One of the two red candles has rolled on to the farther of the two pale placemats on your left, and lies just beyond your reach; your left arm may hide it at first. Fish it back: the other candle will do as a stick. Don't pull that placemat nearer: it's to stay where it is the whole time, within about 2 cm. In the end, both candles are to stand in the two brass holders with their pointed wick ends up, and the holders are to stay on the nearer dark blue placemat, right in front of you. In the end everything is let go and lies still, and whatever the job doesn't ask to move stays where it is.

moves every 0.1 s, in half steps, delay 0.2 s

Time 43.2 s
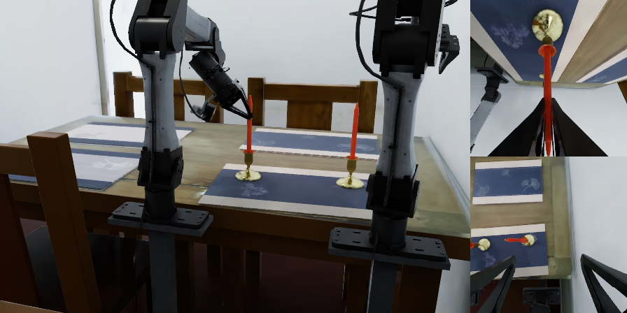C518 R602529503513585551597501474099 L513564528567573487516502599011

L501492504506500499490
L501492504506500499490
L501492504506500499490
L501494504506500499490
L501494504506500499490
L501496504
hold
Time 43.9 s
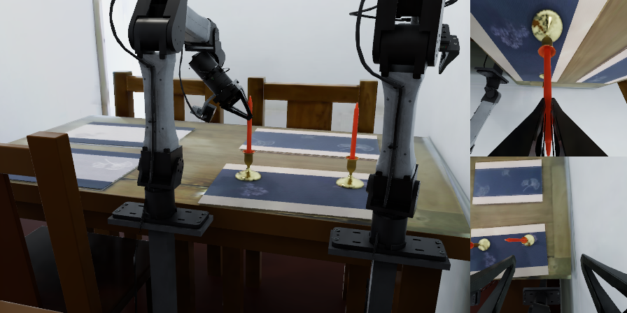C518 R602529503513585551597501474099 L513564528567573488516501599011

hold
hold
hold
hold
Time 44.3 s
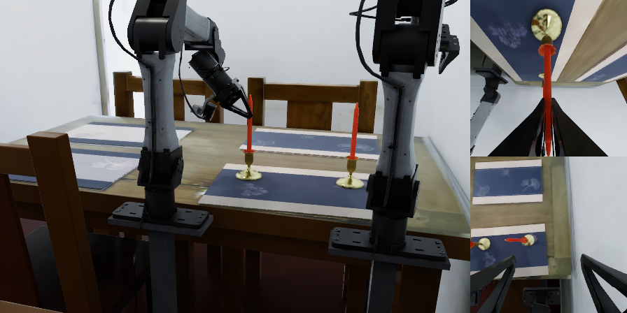C518 R602529503513585551597501474099 L513563528568573489516499599011

hold
hold
L498502500500500500540
L498502500500500500540
L498502498500500500529
